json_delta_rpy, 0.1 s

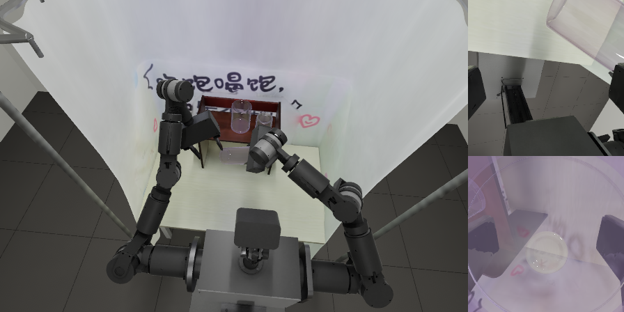R 413 22 446, 38 23 -90, -93 7 -37, 67. L 393 175 484, -6 -40 -92, 27 -89 37, 85. Camera -183 49 1310, 56 3 -83, 9 -100 2

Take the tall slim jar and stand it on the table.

{"right": {"position": {"x": 2.3, "y": -9.2, "z": -19.6}, "rotation": {"roll": -5.5, "pitch": -0.6, "yaw": 4.7}, "grip": 0.66}, "left": {"position": {"x": -1.7, "y": -2.6, "z": -1.3}, "rotation": {"roll": 0.4, "pitch": -0.1, "yaw": -0.4}, "grip": 1.00}}
